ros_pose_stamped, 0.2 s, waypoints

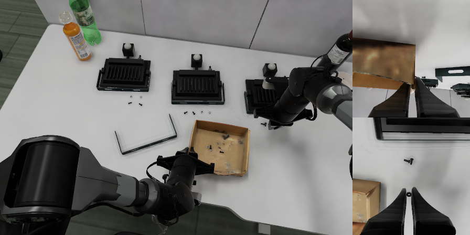R 361 -242 72, 2 0 -100, 15 -99 1, 6. L 241 -20 50, 73 -4 -68, -2 100 -8, 6. Camera 13 -28 705, 45 9 -89, 19 -98 0
right_pose: {position: {x: 0.3612, y: -0.2425, z: 0.0724}, orientation: {x: 0.997, y: 0.074, z: 0.010, w: 0.003}}
right_gripper: {position: 0.0064}
left_pose: {position: {x: 0.2405, y: -0.0199, z: 0.0503}, orientation: {x: -0.024, y: 0.917, z: -0.035, w: 0.398}}
left_gripper: {position: 0.0061}

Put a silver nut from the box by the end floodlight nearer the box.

right_pose: {position: {x: 0.3991, y: -0.2836, z: 0.0372}, orientation: {x: 1.000, y: 0.007, z: 0.005, w: 0.003}}
right_gripper: {position: 0.0014}
left_pose: {position: {x: 0.2405, y: -0.0197, z: 0.0503}, orientation: {x: -0.024, y: 0.917, z: -0.035, w: 0.398}}
left_gripper: {position: 0.0033}
